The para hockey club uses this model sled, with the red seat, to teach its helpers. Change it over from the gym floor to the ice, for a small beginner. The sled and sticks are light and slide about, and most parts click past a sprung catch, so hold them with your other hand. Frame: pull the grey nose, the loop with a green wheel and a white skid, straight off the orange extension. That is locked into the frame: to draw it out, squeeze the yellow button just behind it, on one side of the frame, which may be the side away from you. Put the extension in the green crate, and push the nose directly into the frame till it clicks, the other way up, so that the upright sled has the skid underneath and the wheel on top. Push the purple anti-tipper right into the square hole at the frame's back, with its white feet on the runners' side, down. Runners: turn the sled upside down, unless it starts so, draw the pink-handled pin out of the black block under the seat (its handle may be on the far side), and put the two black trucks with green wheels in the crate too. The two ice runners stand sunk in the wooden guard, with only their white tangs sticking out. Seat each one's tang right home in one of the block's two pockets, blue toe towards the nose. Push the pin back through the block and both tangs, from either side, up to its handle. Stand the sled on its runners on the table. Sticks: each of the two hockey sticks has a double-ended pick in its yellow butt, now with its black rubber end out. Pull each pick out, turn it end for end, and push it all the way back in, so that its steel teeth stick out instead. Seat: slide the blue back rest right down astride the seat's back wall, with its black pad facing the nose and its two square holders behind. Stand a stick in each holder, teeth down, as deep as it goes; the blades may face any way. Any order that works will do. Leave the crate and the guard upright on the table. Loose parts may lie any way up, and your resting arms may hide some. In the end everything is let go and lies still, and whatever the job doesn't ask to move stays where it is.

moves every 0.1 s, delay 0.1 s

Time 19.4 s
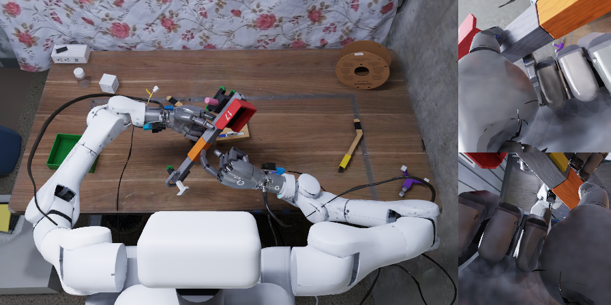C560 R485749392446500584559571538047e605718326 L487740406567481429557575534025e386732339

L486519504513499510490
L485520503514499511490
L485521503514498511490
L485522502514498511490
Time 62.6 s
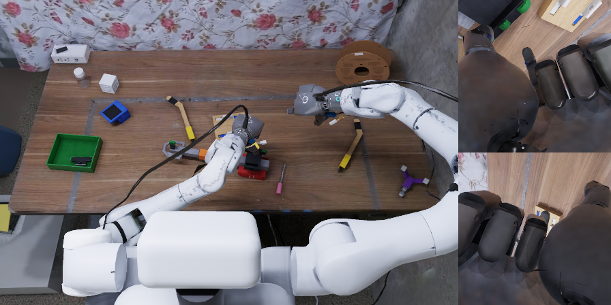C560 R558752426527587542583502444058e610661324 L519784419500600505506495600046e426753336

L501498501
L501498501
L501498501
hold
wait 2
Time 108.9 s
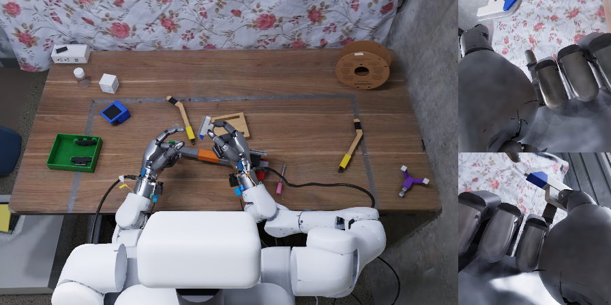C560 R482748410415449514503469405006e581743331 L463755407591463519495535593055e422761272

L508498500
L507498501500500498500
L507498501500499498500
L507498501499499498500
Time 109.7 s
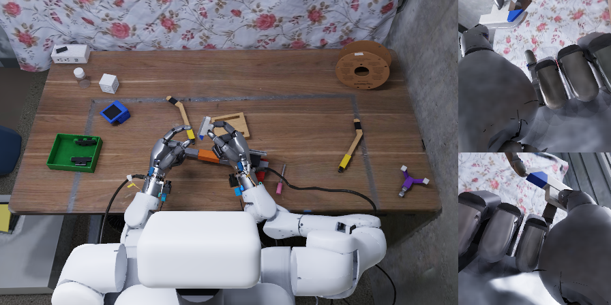C560 R483748410416448515503469405006e582745328 L467754408589460519496536593055e425761272

hold
hold
hold
hold
hold
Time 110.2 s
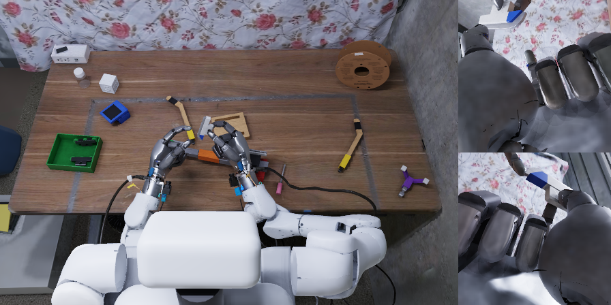C560 R483748410416448514503469405006e582746328 L467754408589460520496536593055e426761271

hold
L507497502500500500485
L513495503500500499485
L515492503
L510494503
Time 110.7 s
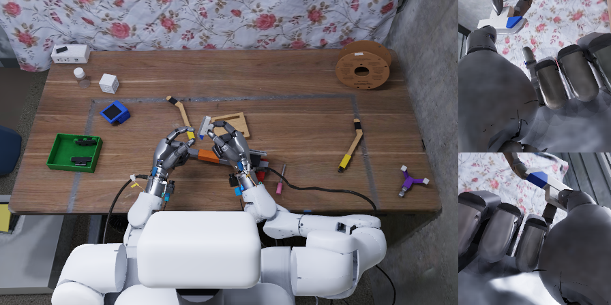C560 R483748410416448514503469405006e582746327 L471753408589459520496537593040e427761272

L507495503500501500489
L507496503500500500489
L507495502
L508495501
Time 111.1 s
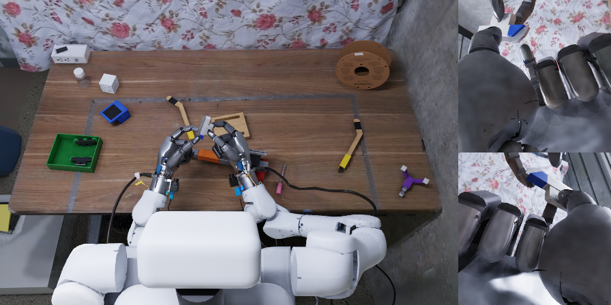C560 R483748410416448514503469405006e582746327 L474752409589459520496537593029e428762272

L507494502
L507495502
L504496502
L502498501500501500471
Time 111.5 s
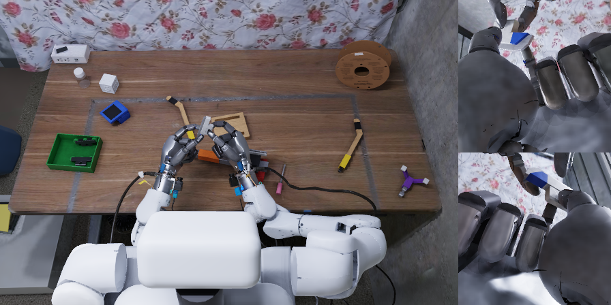C560 R483748410416448514503469405006e582746327 L476751409589459520496537593029e429762272

L500498501500500500471
L500498501500500500493
L500498501500500500493
L500499500500500500493
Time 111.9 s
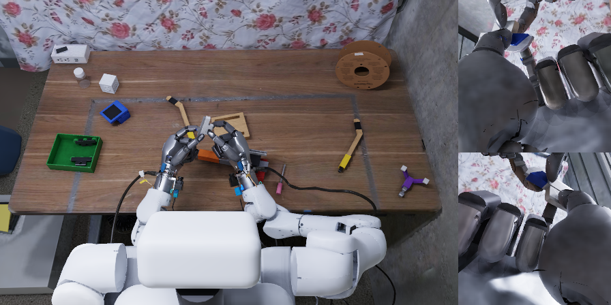C560 R483748410416448514503469405006e582746327 L477751410589459520496538593009e429762273

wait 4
R500500500500500500527
R500500500500500500527
R500500500500500500517
hold
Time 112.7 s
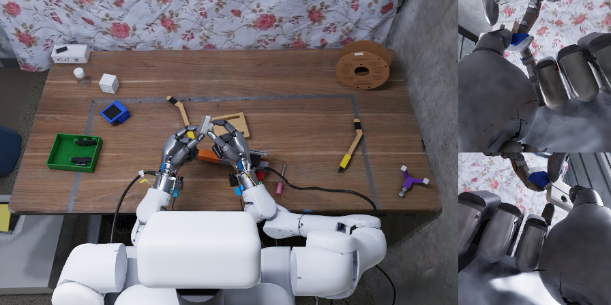C560 R483748410416448514503469405028e582746327 L476750410589459520496537593009e429762273

hold
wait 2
R512508498
R525515495
R526518497
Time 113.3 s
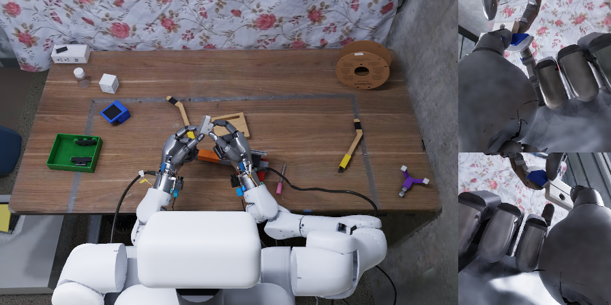C560 R487750409416448514504469405029e584745326 L476750410589459520496537593009e429762273

R527510494500500494500e521492483
R532503490501499490500e534481480
R537501492501499489500
R534498491501498488500 L498500500501501505493
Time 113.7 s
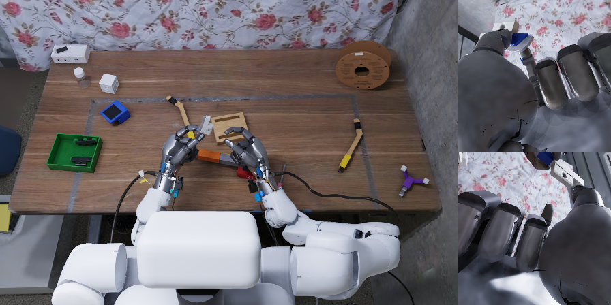C560 R499753406410458513501469405029e594739320 L476750410589459520496537593009e428762273

R534495489502498487500 L497501499503503509493
R531495490502498488500 L495499499503503509493
R531497492501498487500 L495499500503503511493
R533497492501498486500 L495499499504504514493
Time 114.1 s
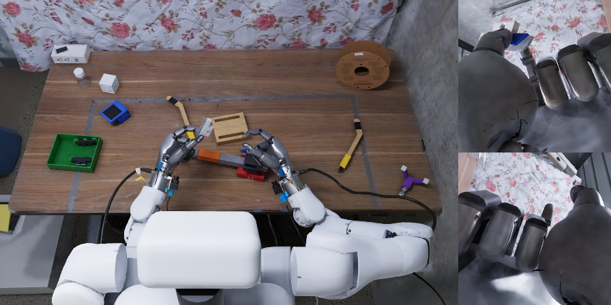C560 R512752402404474509499471404029e606725315 L476751409595471515496534594009e423762274

R532497494502499487500e519468482 L494498500504503512493
R531499498502498487500 L494498500504503512493
R533500500502497486500 L496500499504504514493
R532499504502499488500 L495499500504503512493
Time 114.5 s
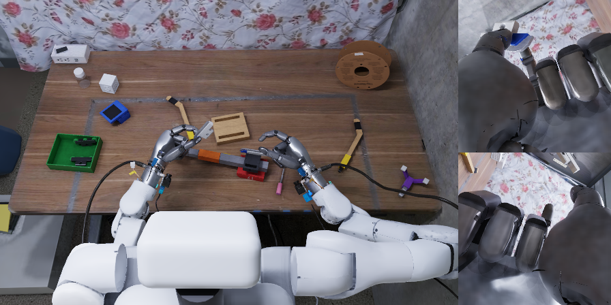C560 R525753400400493505497473404029e612713309 L474752408599489509495528596009e416761276

R531500508502499488509 L498500500504503511493
R533504511503497488509 L502504499504504513493
R524502511503499493500 L501501500502502508493
R509499506 L500498501
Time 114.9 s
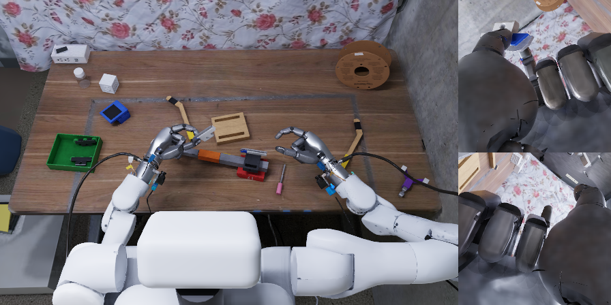C560 R536754403400507502496477403036e614706307 L474753408600503504495523597009e410760278

R499497500
R499498500
R499498500
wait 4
L501502504503500505493
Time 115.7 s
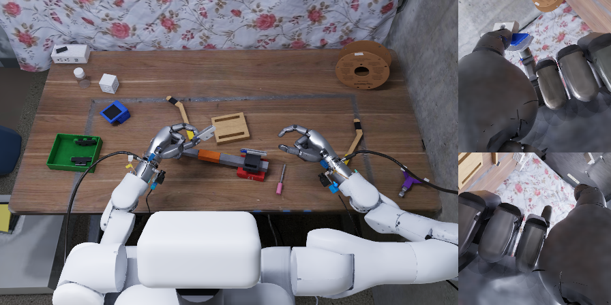C560 R536754403400507502496477403036e614706307 L474753408600504504495523597009e409760279

L502505508505501510493
L503505512507501513493
L504506514508501515493
R487503507505502497500 L505505513507501513493
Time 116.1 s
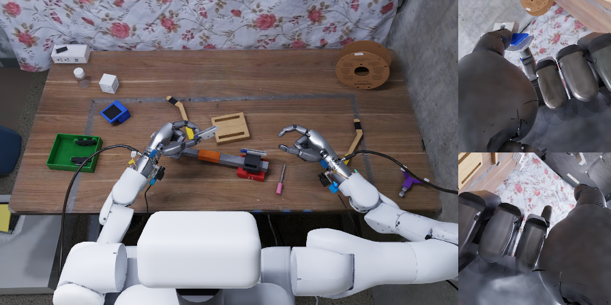C560 R536754403400507502496477403036e614707308 L475756412597522505492513599009e407760283

R474505514509503495500 L504505512506501512493
R474504512508502496500 L503504508505501510493
R476504514508502495508 L503503508504501509493
R473506517509503493508 L503504508504501509493
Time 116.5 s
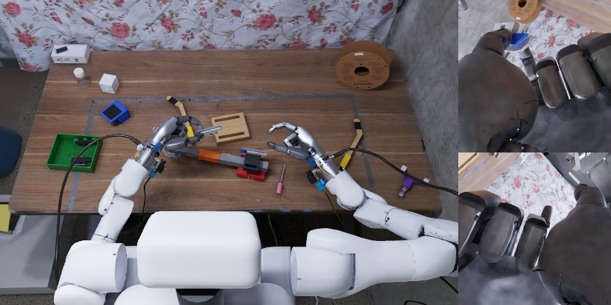C560 R526756408401513508491490401040e612712312 L477758416593536506492505600009e404760289

R468505518510503494500 L503504509505501509493
R479502512507502496500 L502503506503501506493
R479503512507503496506 L502502506503501506493
R475506517509504494506 L503504507504500509493
